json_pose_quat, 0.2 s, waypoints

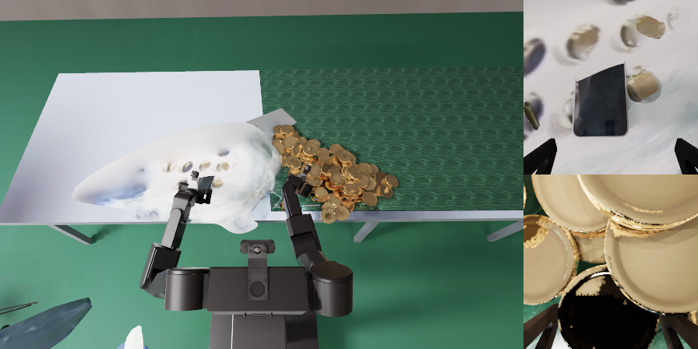R 555 -192 18, 35 -24 -91, -58 -81 -1, 85. L 469 277 168, 64 -18 -75, -26 -97 1, 99. Camera -116 -24 1392, 47 2 -88, 0 -100 -2
{"right": {"position": [0.555, -0.192, 0.018], "rotation": [0.064, 0.929, -0.299, 0.207], "gripper": 0.085}, "left": {"position": [0.469, 0.277, 0.168], "rotation": [0.049, 0.927, -0.121, 0.352], "gripper": 0.099}}

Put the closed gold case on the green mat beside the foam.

{"right": {"rotation": [0.061, 0.929, -0.302, 0.205], "gripper": 0.046}, "left": {"rotation": [0.047, 0.927, -0.123, 0.350], "gripper": 0.100}}
